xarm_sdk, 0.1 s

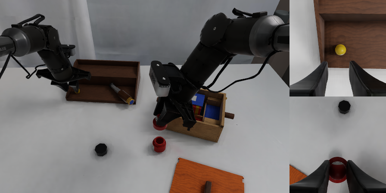R 333 -41 129, -10 48 -87, 98 19 -1, 22. L 531 247 59, 28 0 -96, -6 -100 -2, 29. Camera 16 -10 485, 74 1 -67, 1 -100 -1
right.set_servo_cartesian([333.0, -41.2, 129.3, -179.6, -29.3, 101.0])
right.set_gripper_position(184)
left.set_servo_cartesian([530.5, 246.8, 59.3, -179.0, -16.3, -3.6])
left.set_gripper_position(247)

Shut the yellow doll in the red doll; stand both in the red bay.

right.set_servo_cartesian([333.0, -41.3, 129.2, -179.6, -29.3, 101.0])
right.set_gripper_position(0)
left.set_servo_cartesian([542.8, 243.4, 80.9, -180.2, -20.3, -3.3])
left.set_gripper_position(248)
